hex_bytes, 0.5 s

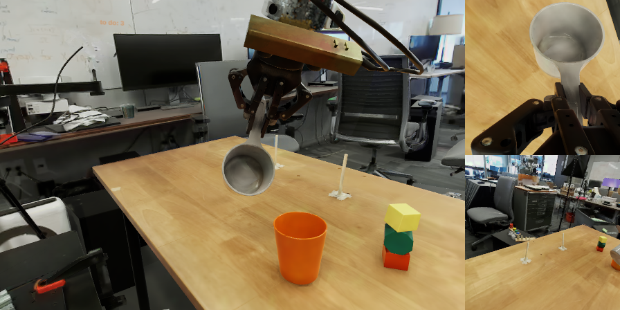R 35 105 487, -28 91 29, -96 -29 -1, 20. Camera 313, -2 30 95, 100 5 0

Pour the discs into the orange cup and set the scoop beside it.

707868A32977C2F928FF3
